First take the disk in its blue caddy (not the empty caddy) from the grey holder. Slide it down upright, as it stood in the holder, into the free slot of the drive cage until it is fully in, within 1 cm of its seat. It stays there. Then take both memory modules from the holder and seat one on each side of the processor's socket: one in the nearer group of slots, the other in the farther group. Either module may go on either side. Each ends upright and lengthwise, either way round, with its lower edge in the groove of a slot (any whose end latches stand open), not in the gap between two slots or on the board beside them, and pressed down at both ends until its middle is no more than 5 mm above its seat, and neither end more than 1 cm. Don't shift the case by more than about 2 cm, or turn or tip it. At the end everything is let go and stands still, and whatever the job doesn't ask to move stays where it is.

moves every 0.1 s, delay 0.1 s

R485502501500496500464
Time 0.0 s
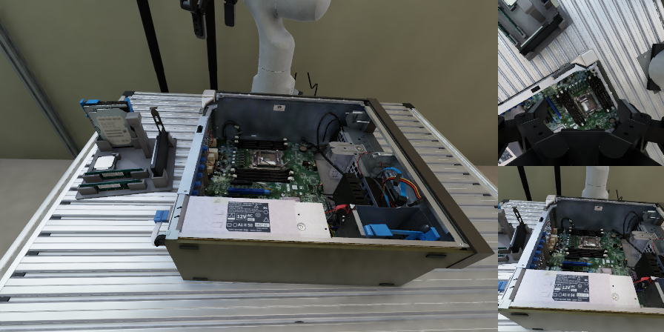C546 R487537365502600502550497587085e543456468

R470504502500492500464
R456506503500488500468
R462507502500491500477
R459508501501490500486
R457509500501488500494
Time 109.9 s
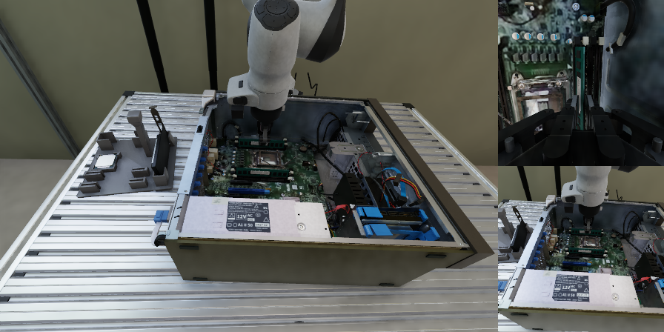C546 R515604368504597525500475597010e525449420

R500503498
R500503498
R501502498
R501501498
hold
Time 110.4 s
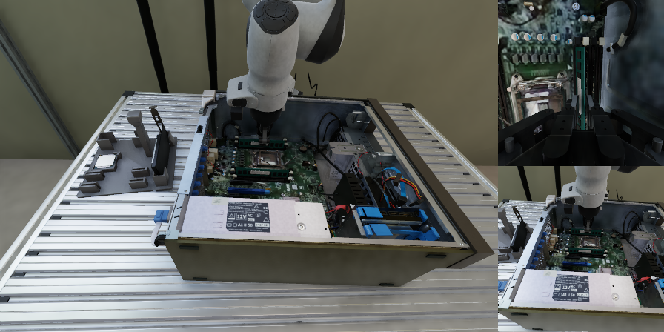C546 R515604367504596526501474597010e524449419

hold
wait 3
R500494499
R499489498
R499482492
R499475488
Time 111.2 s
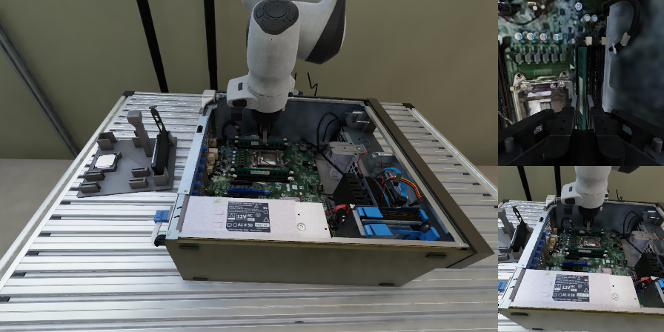C546 R515604366504597526501474597010e524449420

R500463479
R501453472
R502439473
R504430479
R505424489
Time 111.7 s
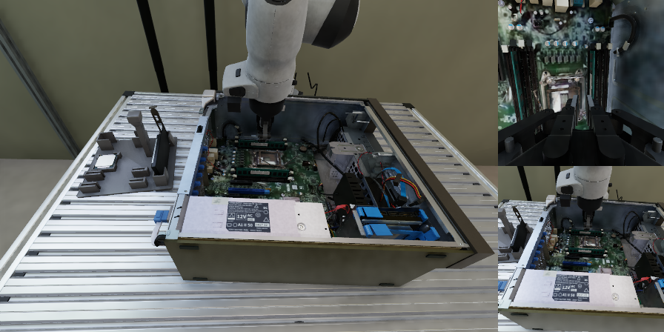C546 R514589357503596527502473596010e528448427

R506421496
R507442501498498498500
R507464504498498498500
R508484506499498497500
R508495507500498496500
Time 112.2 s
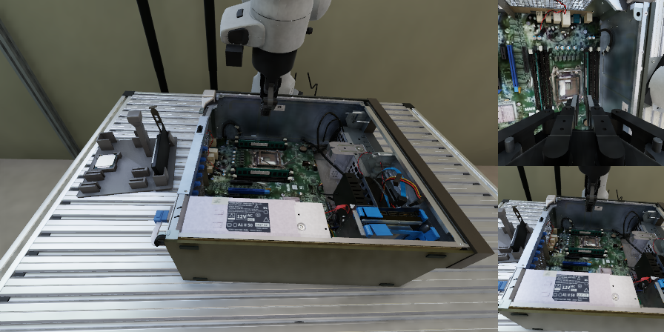C546 R513570354501597525502475597010e533448439

R508499506500499496500
R507499506500499496500
R506499505500499497500
R503499504
R501498503
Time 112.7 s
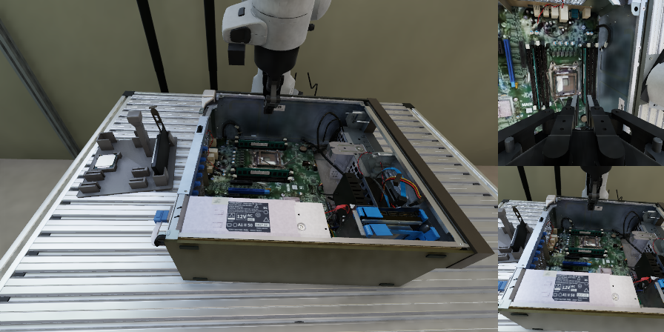C546 R515570355504596526501474597010e533448440

R500498502
R500498501
hold
hold
hold
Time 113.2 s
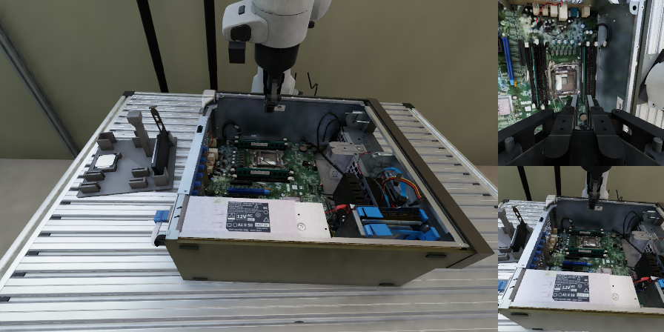C546 R515569356504597525500475597010e533448442

hold
hold
hold
hold
hold
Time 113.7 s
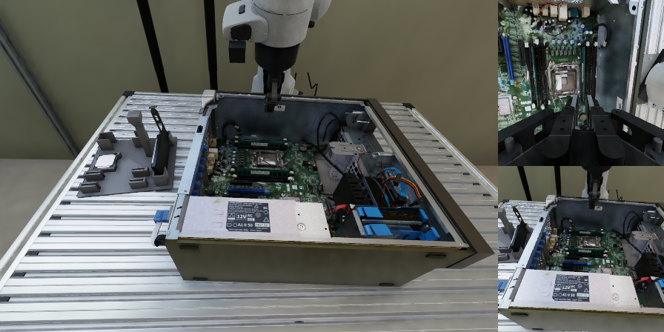C546 R515569356504597525500475597010e533448442

hold
hold
hold
hold
hold
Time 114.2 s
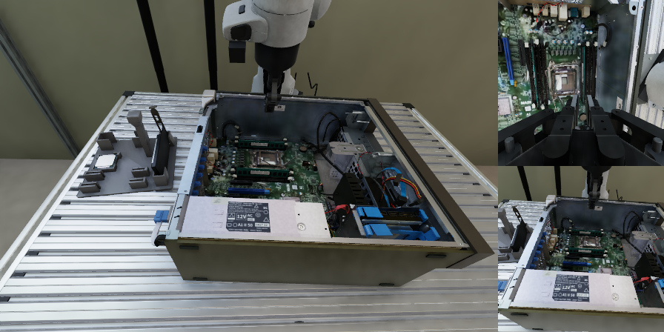C546 R515569356504597525500475597010e533448442

hold
hold
hold
hold
hold
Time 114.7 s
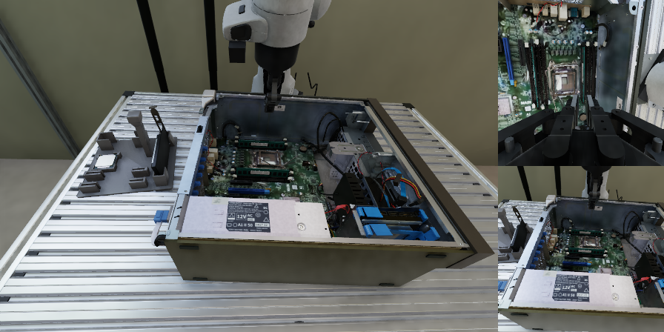C546 R515569356504597525500475597010e533448442

done
